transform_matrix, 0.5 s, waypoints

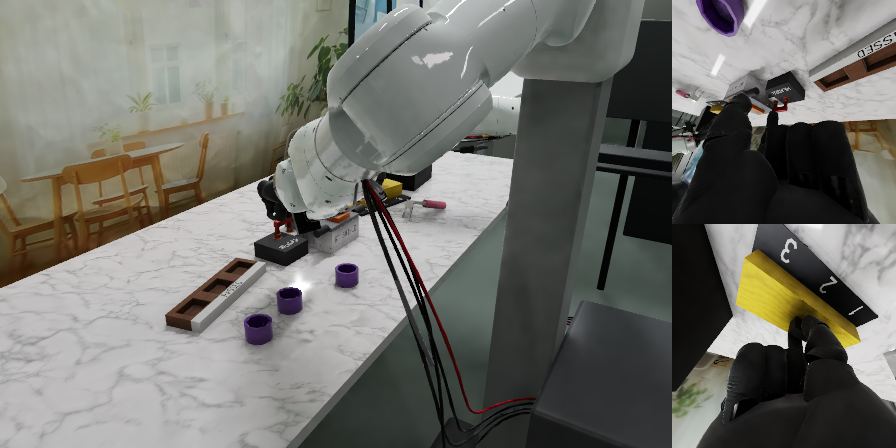R 475 -254 52, 10 33 -94, -96 29 0, 17, tips 8 -123 197, 5 -152 196, -9 -122 125, 3 -126 100, 12 -121 79. L 379 175 127, -3 -64 -76, 100 -5 0, 35, tips -25 117 220, -20 160 201, -22 125 120, -8 126 111, 4 126 102. Camera -162 904 496, 50 -77 -39, -84 -54 -1
right matrix: -0.268 -0.958 0.100 0.475 -0.901 0.286 0.327 -0.254 -0.342 -0.002 -0.940 0.052; gripper: 0.017; thumb: 0.008 -0.123 0.197; index: 0.005 -0.152 0.196; middle: -0.009 -0.122 0.125; ring: 0.003 -0.126 0.100; little: 0.012 -0.121 0.079
left matrix: 0.035 0.999 -0.031 0.379 0.763 -0.047 -0.645 0.175 -0.645 -0.001 -0.764 0.127; gripper: 0.035; thumb: -0.025 0.117 0.220; index: -0.020 0.160 0.201; middle: -0.022 0.125 0.120; ring: -0.008 0.126 0.111; little: 0.004 0.126 0.102

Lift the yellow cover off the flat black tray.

right matrix: -0.267 -0.958 0.101 0.476 -0.901 0.286 0.326 -0.252 -0.341 -0.004 -0.940 0.052; gripper: 0.000; thumb: 0.009 -0.124 0.196; index: 0.006 -0.151 0.195
left matrix: 0.036 0.999 -0.031 0.379 0.763 -0.048 -0.645 0.175 -0.646 -0.001 -0.763 0.127
